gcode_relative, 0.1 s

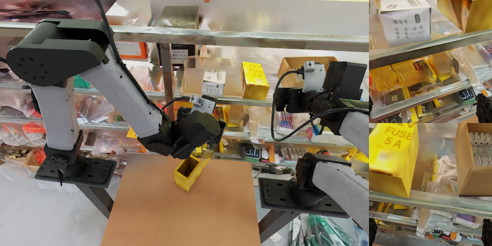R 265 -294 430, 83 15 -54, 17 -99 0, 93. L 195 -45 379, 90 -29 -33, -32 -95 -1, 93. Camera -245 -33 851, 65 8 -76, 13 -99 0

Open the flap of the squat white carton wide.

T1 G91 G1 X0.0 Y0.0 Z0.0 A0.0 B0.0 C0.0 S94.0
T2 G91 G1 X17.3 Y0.3 Z8.7 A-0.3 B-1.4 C1.3 S93.6
